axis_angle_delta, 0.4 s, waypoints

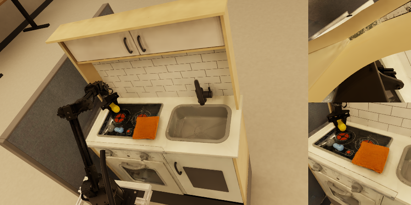R 410 170 25, 11 14 -98, 84 -54 2, 29. Camera -212 -495 748, 60 43 -68, 26 -90 -34

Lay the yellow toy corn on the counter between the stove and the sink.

position: -0.2 -1.5 4.9; rotation: 0.06 -0.84 -0.54 0.2; gripper: 1.7
